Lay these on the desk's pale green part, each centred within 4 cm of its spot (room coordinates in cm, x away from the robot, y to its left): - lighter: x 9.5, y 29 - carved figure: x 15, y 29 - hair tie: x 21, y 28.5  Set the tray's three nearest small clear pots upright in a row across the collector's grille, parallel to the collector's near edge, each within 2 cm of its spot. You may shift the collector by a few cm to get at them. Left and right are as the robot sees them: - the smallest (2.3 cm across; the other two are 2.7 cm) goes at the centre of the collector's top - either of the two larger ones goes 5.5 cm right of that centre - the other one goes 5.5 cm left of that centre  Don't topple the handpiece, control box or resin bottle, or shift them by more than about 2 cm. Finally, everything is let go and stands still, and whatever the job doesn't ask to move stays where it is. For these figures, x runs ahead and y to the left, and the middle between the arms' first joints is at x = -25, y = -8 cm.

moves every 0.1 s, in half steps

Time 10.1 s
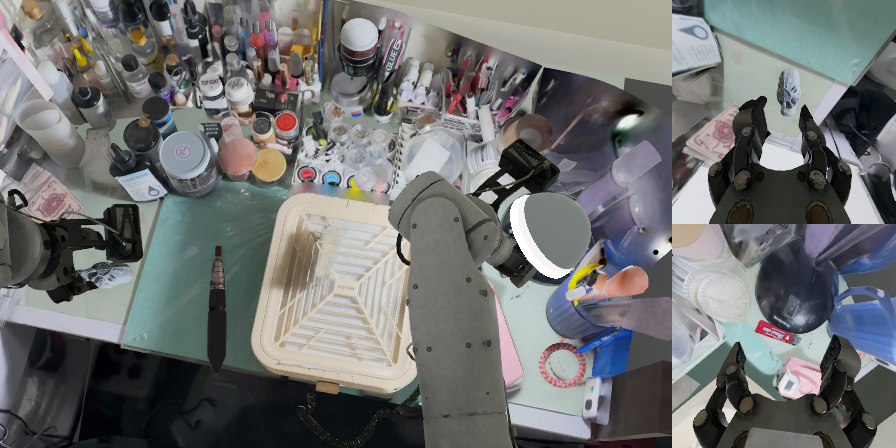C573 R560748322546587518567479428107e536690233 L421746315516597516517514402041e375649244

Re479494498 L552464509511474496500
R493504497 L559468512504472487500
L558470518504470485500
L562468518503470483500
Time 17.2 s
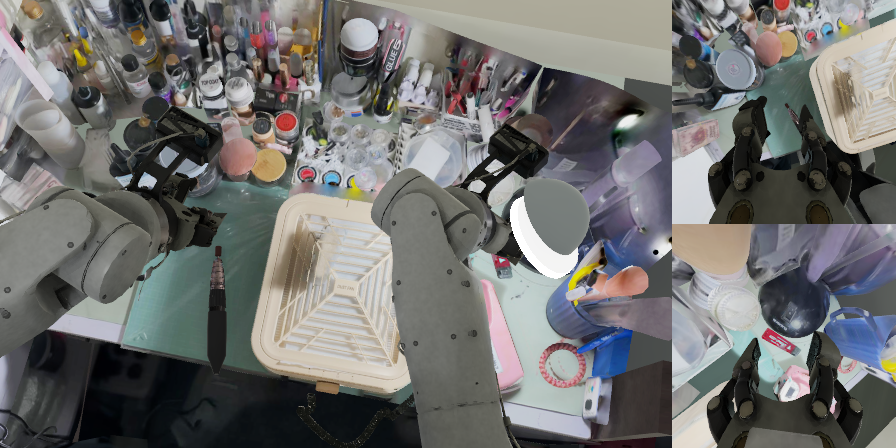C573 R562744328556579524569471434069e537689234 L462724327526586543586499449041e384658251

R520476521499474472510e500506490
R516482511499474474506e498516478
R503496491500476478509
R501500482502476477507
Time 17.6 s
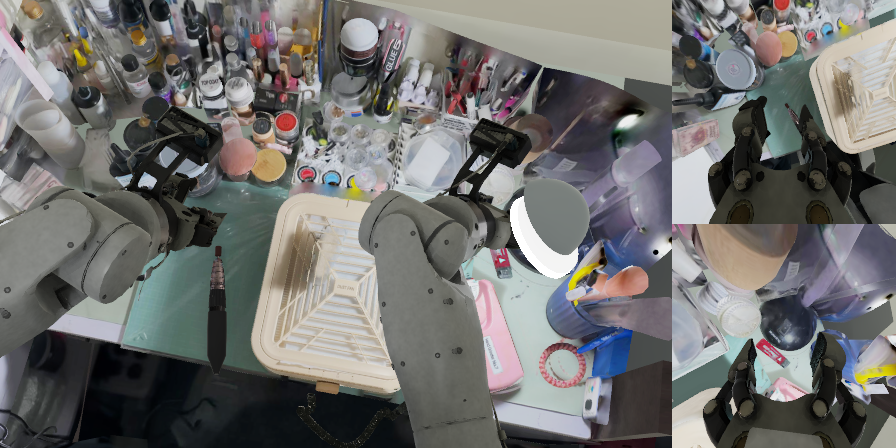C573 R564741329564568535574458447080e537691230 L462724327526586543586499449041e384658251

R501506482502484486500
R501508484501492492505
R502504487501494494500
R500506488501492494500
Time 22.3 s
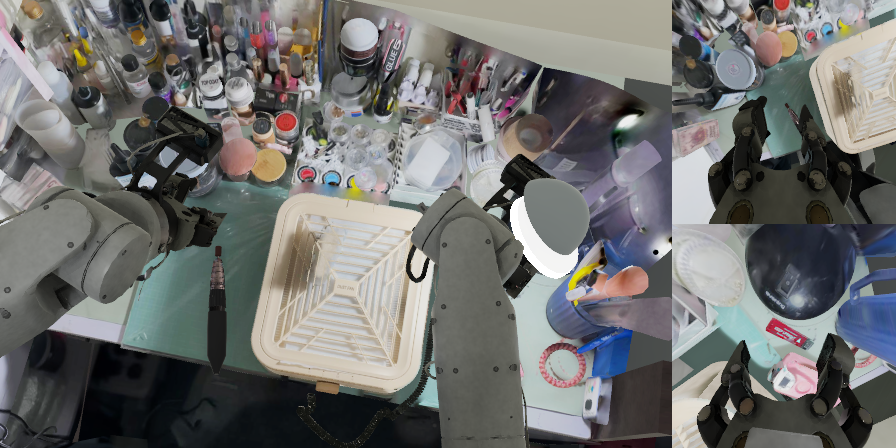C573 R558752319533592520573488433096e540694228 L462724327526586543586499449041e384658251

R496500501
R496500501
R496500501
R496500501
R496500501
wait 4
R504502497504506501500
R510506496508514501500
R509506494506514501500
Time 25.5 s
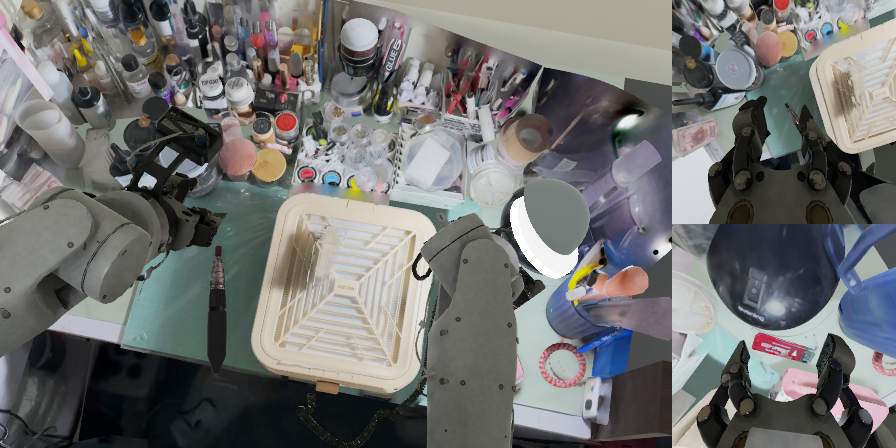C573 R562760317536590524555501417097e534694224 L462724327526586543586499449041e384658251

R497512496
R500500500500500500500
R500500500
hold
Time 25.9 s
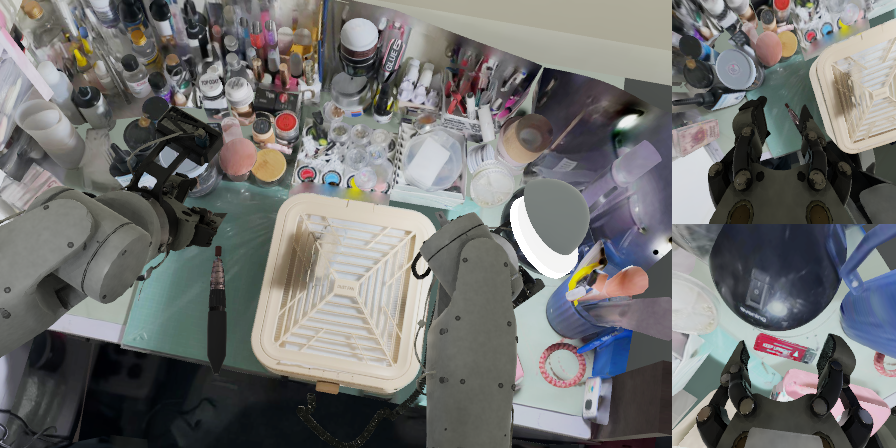C573 R562760318536590525555501417098e534694224 L462724327526586543586499449041e384658251

hold
R500500498500500500467
R500500498500500500467
R500502498500500500478
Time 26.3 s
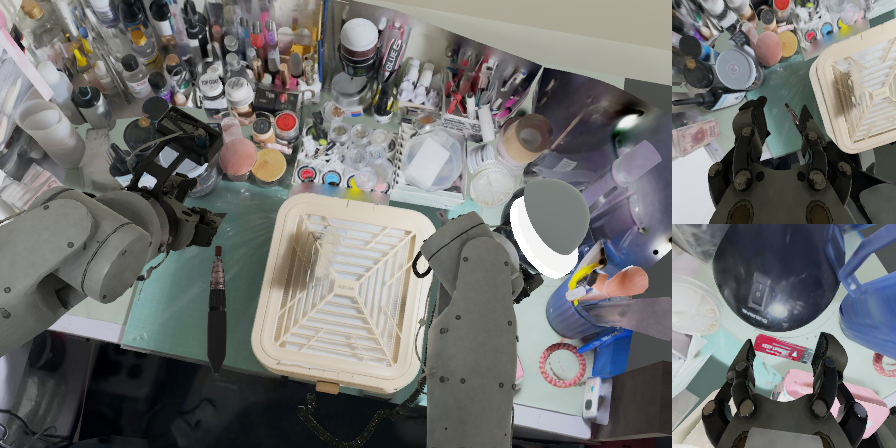C573 R562759318536590525555501417082e534694224 L462724327526586543586499449041e384658251

R499504496500500500484
R492486503494500499484
R490470510489500498484
R479456532483500493490
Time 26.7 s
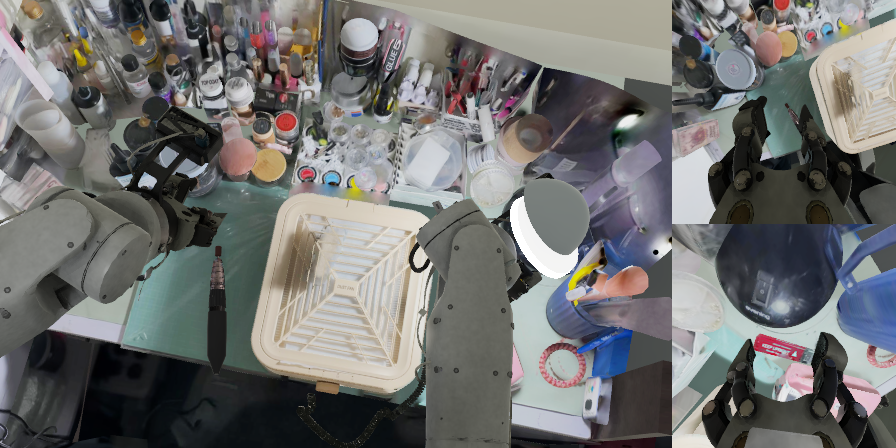C573 R561756318538591518554495416082e534692228 L462724327526586543586499449041e384658251

R473454545474500490490
R478466538485498495490
R483484521
hold
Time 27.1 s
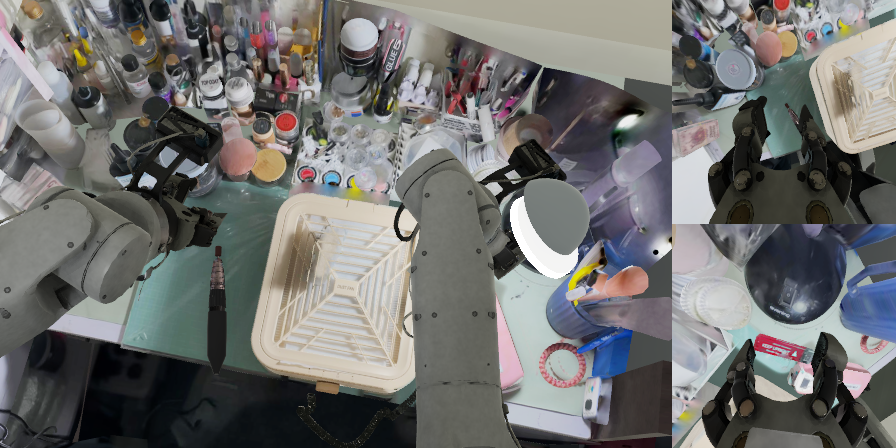C573 R558751324540591511554485417081e533684239 L462724327526586543586499449041e384658251

hold
hold
hold
R487492504503494495490
R471484509505490493490
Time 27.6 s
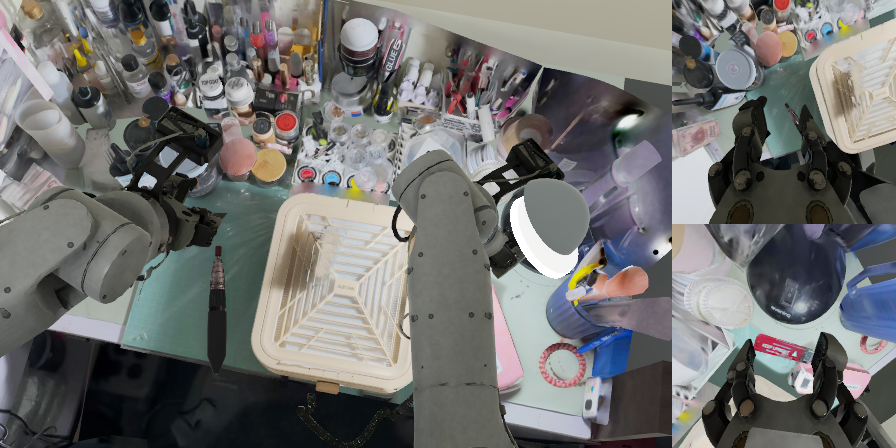C573 R557750324542590513556485418081e532684239 L462724327526586543586499449041e384658251

R451474521508486501490
R445466532512486508490
R448460540513490516490
R450462541512492524490
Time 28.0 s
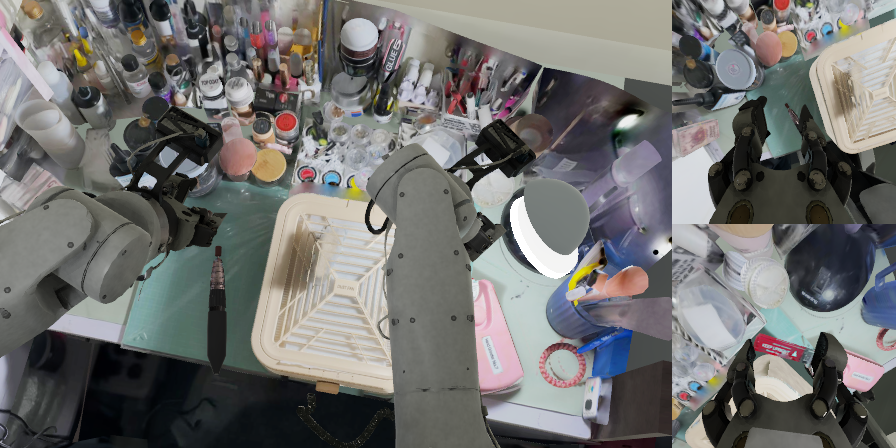C573 R546744330533592522564496423081e529683238 L462724327526586543586499449041e384658251

R453456543513490526490
R454456540513486526490
R453458533514480524490
R457460524514474522490e517516493
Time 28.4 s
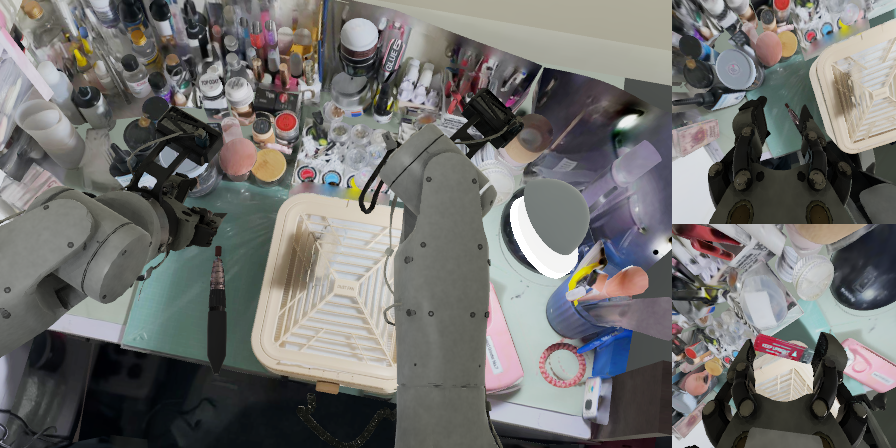C573 R535736338511593534572516432081e528682238 L462724327526586543586499449041e384658251

R462464515511470518490e529524491
R477468510510468510490
R479472506510468510490
R474474504510468512490
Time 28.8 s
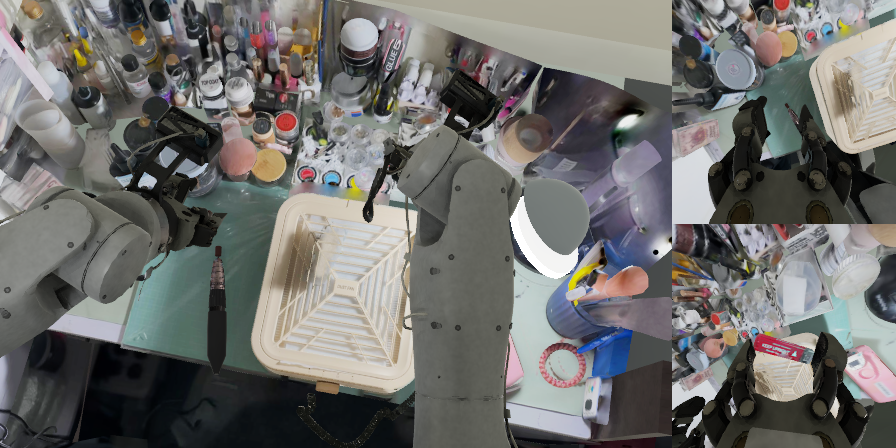C573 R527729340492591541584529453081e533685237 L462724327526586543586499449041e384658251

R478476502510466510490e548524496
R479476498510466508490e560524498
R493480497511466502490
R487480496511466504490
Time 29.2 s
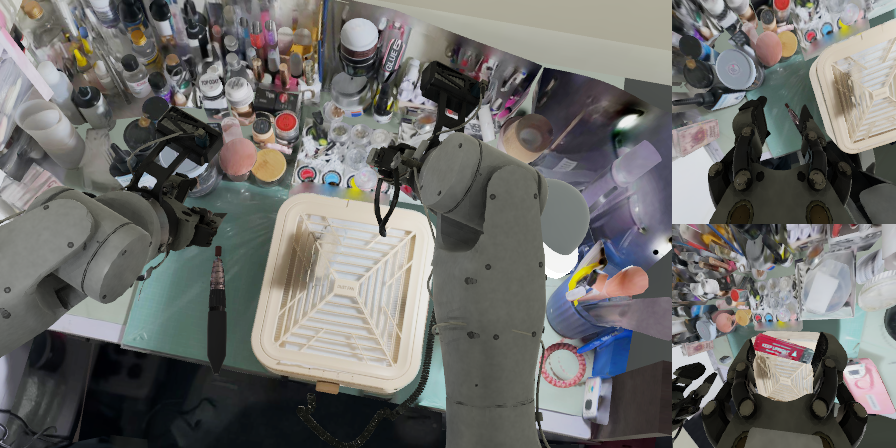C573 R521724340474587543590538478081e541688237 L462724327526586543586499449041e384658251

R481480493511466506490
R480480491509466507490e549508504
R482482489509466505490e558508506
R490486490512464498490
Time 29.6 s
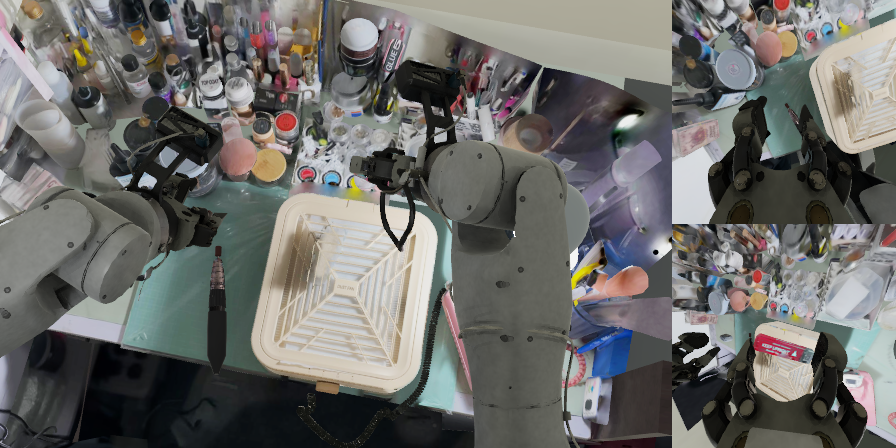C573 R515720338459582540590543505081e548690237 L462724327526586543586499449041e384658251

R483488483510464498490
R475488476510464498490
R473496464511468492490e537510490
R471506452510470486490e544516482
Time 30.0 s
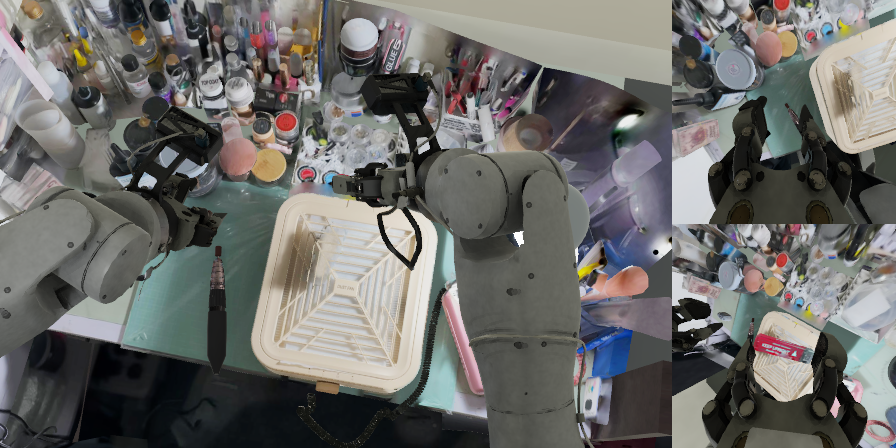C573 R509718332451580535587540530081e552691236 L462724327526586543586499449041e384658251

R483526440508480476490
R487532435507490472490
R484538432505498471490
R484540434505502469490e526520465
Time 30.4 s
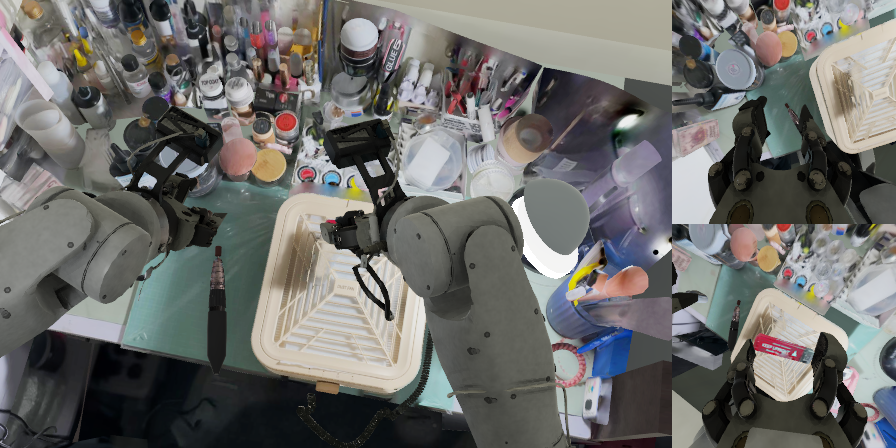C573 R506723320466586537591521535081e555695229 L462724327526586543586499449041e384658251

R484542434505502469490e534514472
R493544436504500467490
R493554446502498477490
R491562459502498486490
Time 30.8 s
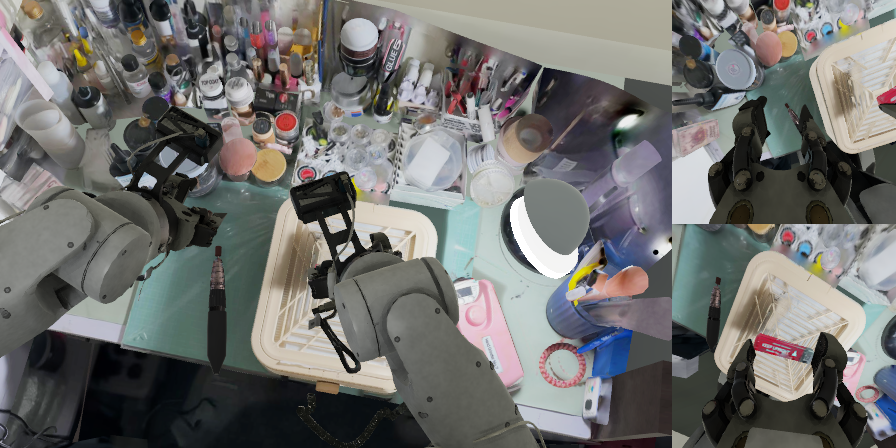C573 R504732310483590540594503534081e559698224 L462724327526586543586499449041e384658251

R498558476500500490490
R500550488e515502493
R503528495500500498514e519498503 L515502491501496496506
R508512499500500498514 L530502485501492494506
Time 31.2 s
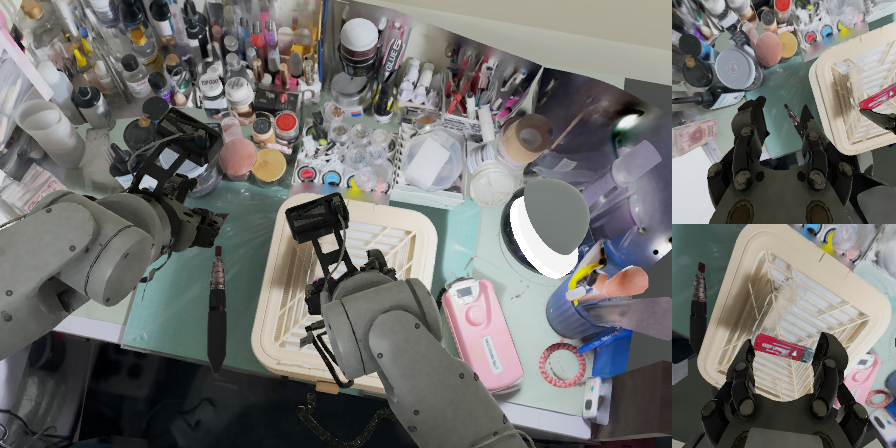C573 R504740308485590540594500534088e560699222 L463724326526586544587498451044e384659251

R504480499500500498511 L550506473500488490512
R502454500 L560506471502484486509
R521450494502498500495 L563510465502484487514
R542462487502496500495e553492501 L563508465502482489510
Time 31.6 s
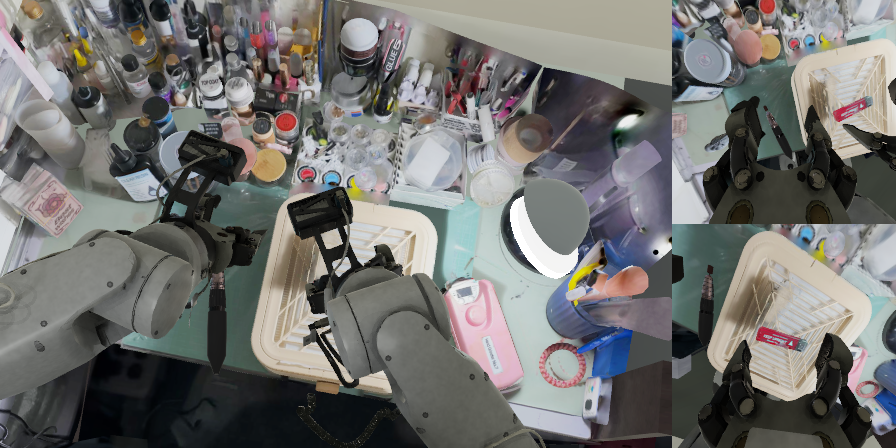C573 R506733307485591540594500535091e563698223 L474725321527583549593492463060e389665251

R563486479500498498490e572492492 L565508464502484489515
R572498479501496496493 L565510464501484492510e544554494
R573506475501496496489 L563510467501484494514e554558493
R572508473499498496493 L567510464501484494510
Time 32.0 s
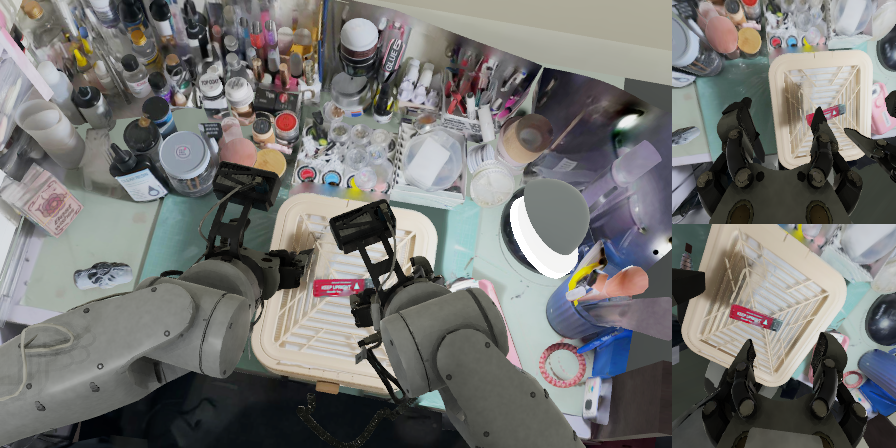C573 R519732303485591540593499537079e576697219 L486726315524581554596488475077e399676249

R570510472499498496489e575482477 L565508464502482498515
R570510472499496496493e582474480 L564510462500484500510e608610422
R576514472499496492489 L564514460498478498515e624604407
R572514473499498492493 L564518458498476498510e625578415
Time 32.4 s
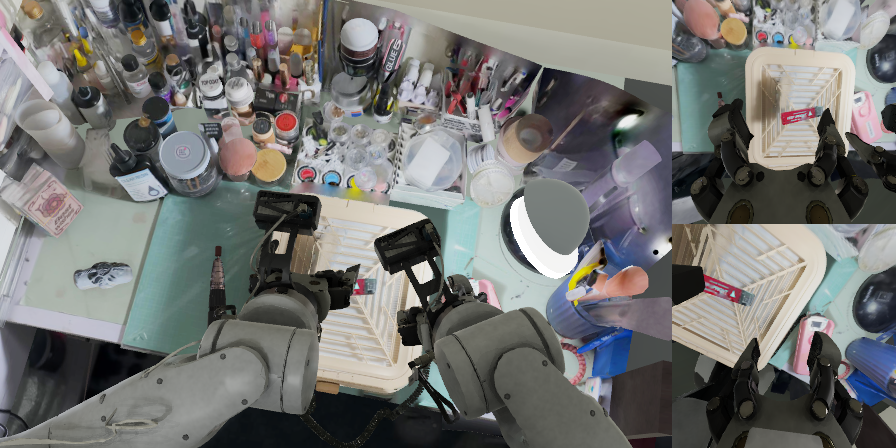C573 R532734297486591539592497539067e589693214 L498727309516579559599490488095e417692238

R568518470499498492490 L556516462496484501511
R566520470499496494493e568464470 L544512472496488503506
R566522468499496494490e570458472 L522506488500494502500e552518459
R574524469498496490493 L510504490e533514458
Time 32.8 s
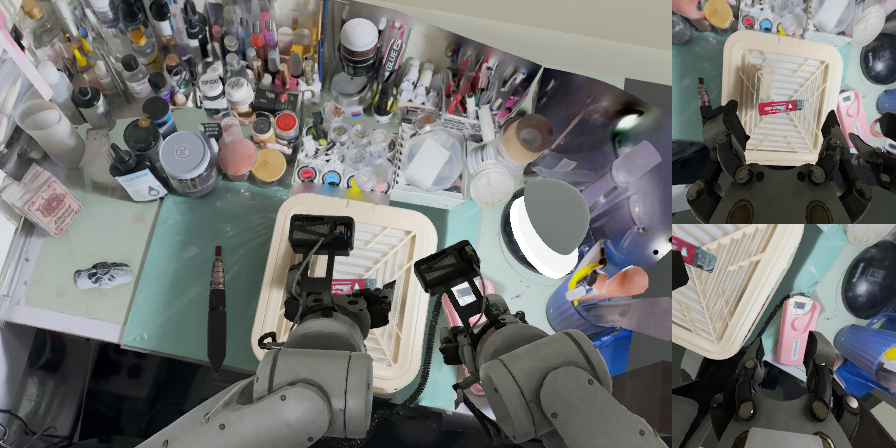C573 R544737292488592538591494541055e600687207 L505729305511580560599491494103e432698229

R567526468498496490490 L498504498
R566526468498498490493
R565526466497498492490 Le523506468
R559524467497498492493e544458472 Le531508458
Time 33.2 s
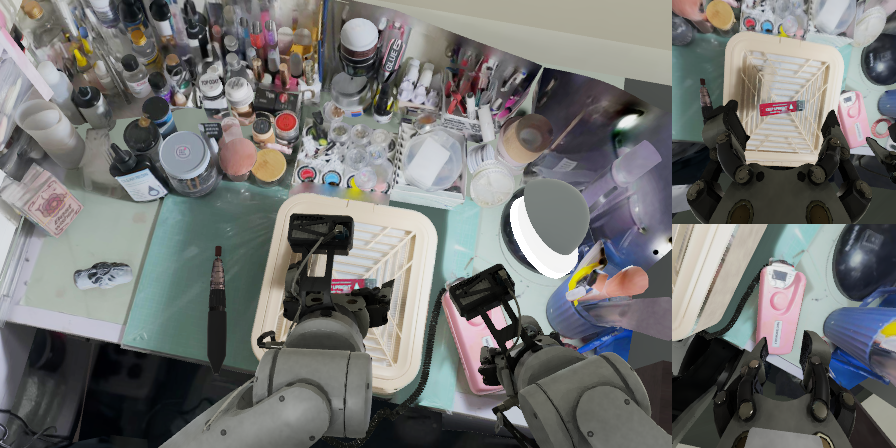C573 R556742287492592537590490543043e608682200 L505729305511579560599491494103e435699224

R541516479497498494500e532466486 L499506496
R535514482499498494494 L498504498
R532514484499498496494 Le527504467
R531516480 Le535504457
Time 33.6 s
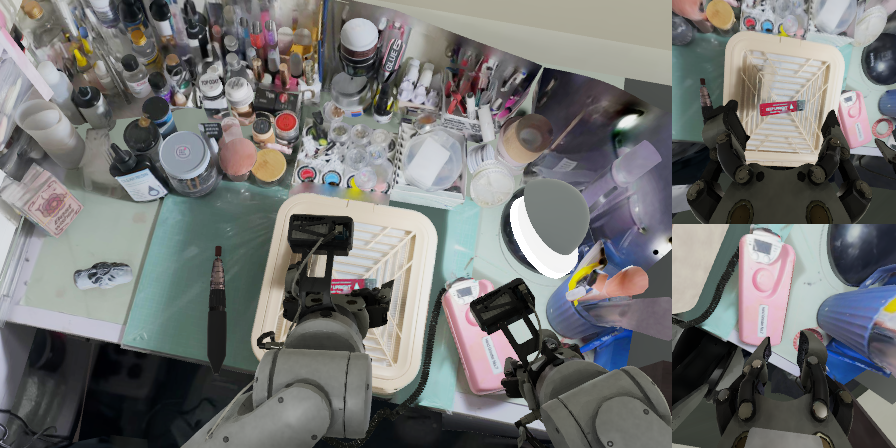C573 R562745284494593537589488544036e612677197 L505729305511579560599491494103e439699219

R528512485499498496500 L501504496
R520510488
R516508489 Le527498471
R515506491 Le535498466
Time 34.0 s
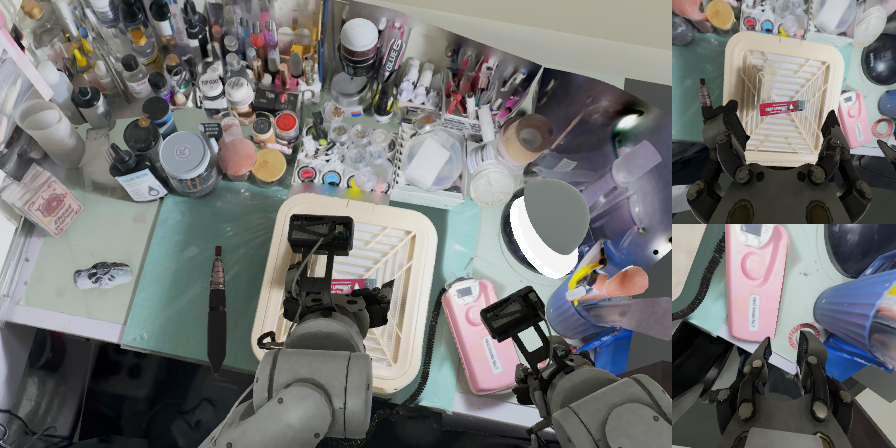C573 R566746282495593537588487545036e614675195 L505729305511579560599491494103e443700214

R517508491497500496500 L499504496
R514508489
R513508492
R512508490 Le516498487
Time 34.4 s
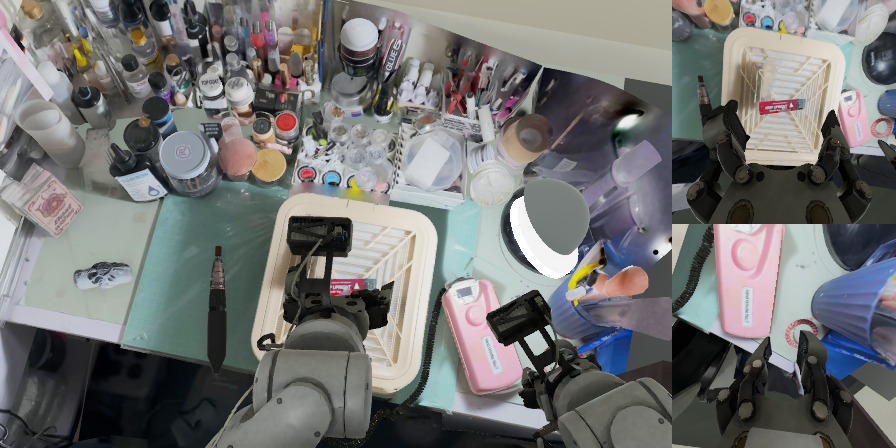C573 R568747281496593536588486545036e615674195 L505729305511580559599491495103e446699212

R509504492 Le516498487
R505502495
hold
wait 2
R506506497501498496495 L502504502496500503500
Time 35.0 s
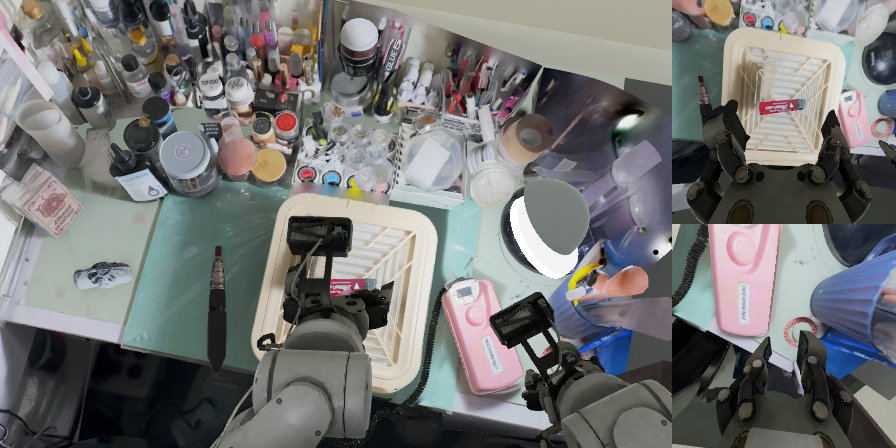C573 R569748280497593536588485545035e615673194 L505729305510580559599491495103e447699211

R508510499501498496495 L502510502493500505500
R504512497501500496500 L502510502494500503500
R506512499 L501510504494500503500
R504514497501500496500 L502514502493500505500
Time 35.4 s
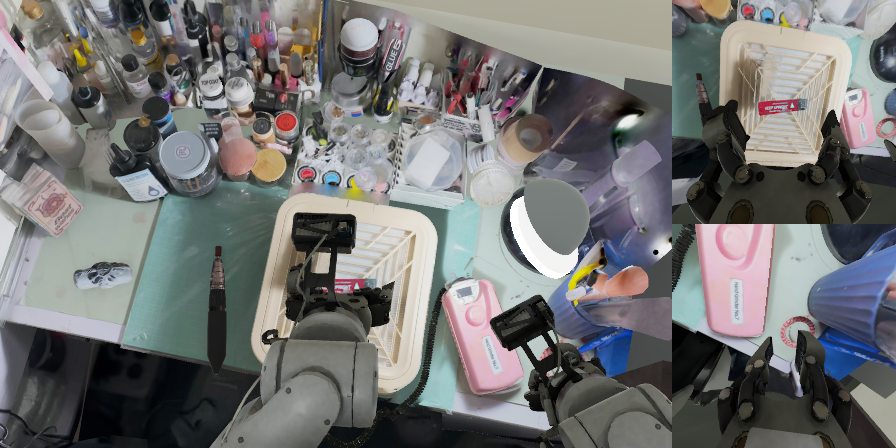C573 R571749281500593537588482545031e615674194 L505732305508583556600494495103e449699213

R504512499 L503510504495500505500
R502514498502500498500 L502510502495500505500
R504514499503500495500 L500512502493500505500
R503512495 L502510502493500505500
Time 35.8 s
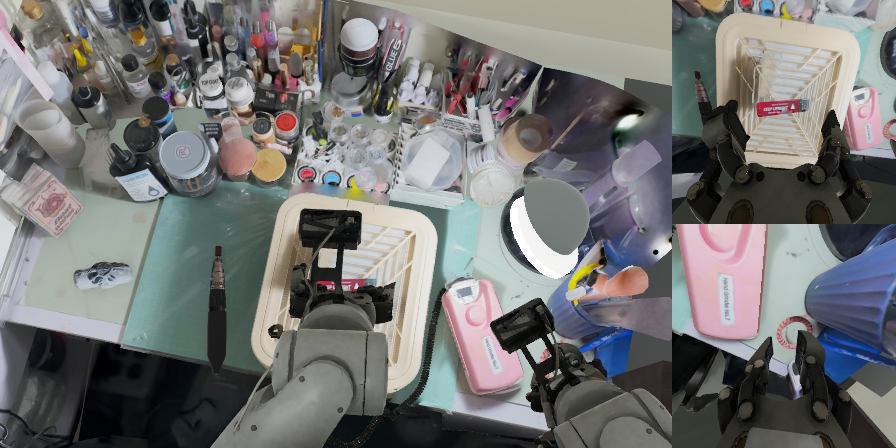C573 R572751281503592539587479545031e615674193 L505734305505585552600497495103e451698215

R502512498502500498500 L501510504495500505500e515496505
R504514499501502496500 L502512502e514496502
R502514498 L502512500496500503500
R498514498 L500514500
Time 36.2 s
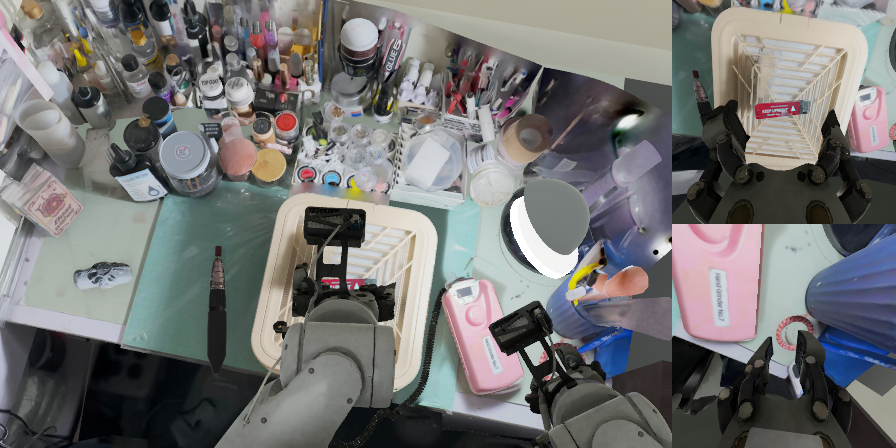C573 R573754281505592540587477544031e614675193 L505736306503587550600499495103e453698216

R500514500 L500512500
R500512498502500498500 L500510500
R500514498 L500512500
R495516497 L500516500
